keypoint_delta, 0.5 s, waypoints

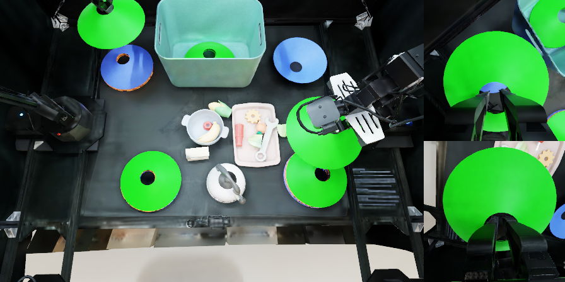R 282 553 212, -10 99 -4, -31 0 95, 5. L -281 539 546, 6 99 10, 81 1 -58, 12. Camera 814, 1 95 31, 100 -1 0

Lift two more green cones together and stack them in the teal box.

R495489506505500463488500541 L500500500527500482475500519
